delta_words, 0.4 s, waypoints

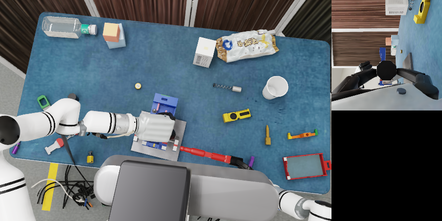R 231 1002 47, -58 0 81, -1 100 0, 28, tips -10 75 129, -8 126 135, -15 88 81, -33 87 76, -52 92 73. L -21 977 159, 7 95 30, 97 1 -24, 78, tips -8 52 139, -8 146 147, 6 89 89, 23 90 84, 42 97 82. Camera 1105, 0 98 21, 100 0 0

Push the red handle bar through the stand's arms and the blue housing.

R left 15 down 1 away 6 cw 1 close 28t500500500i500499500 L right 1 up 1 away 3 tipaway 1 cw 1 close 45t500500500i500499500
